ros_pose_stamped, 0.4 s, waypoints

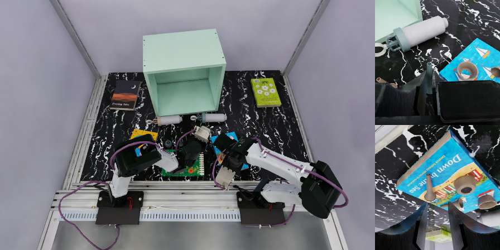R 161 -202 74, 8 -1 -100, 51 86 3, 28. L 288 -79 74, 85 -49 -17, -50 -87 -1, 9. Camera -170 -14 957, 51 3 -86, 1 -100 -2
right_pose: {position: {x: 0.1613, y: -0.2015, z: 0.0735}, orientation: {x: 0.262, y: 0.964, z: 0.005, w: 0.041}}
right_gripper: {position: 0.0285}
left_pose: {position: {x: 0.2876, y: -0.0789, z: 0.0736}, orientation: {x: 0.739, y: -0.202, z: 0.622, w: 0.161}}
left_gripper: {position: 0.0092}

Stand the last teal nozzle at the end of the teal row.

right_pose: {position: {x: 0.1528, y: -0.2152, z: 0.0597}, orientation: {x: 0.262, y: 0.964, z: -0.014, w: 0.041}}
right_gripper: {position: 0.0297}
left_pose: {position: {x: 0.2855, y: -0.0760, z: 0.0584}, orientation: {x: 0.739, y: -0.200, z: 0.623, w: 0.160}}
left_gripper: {position: 0.0015}
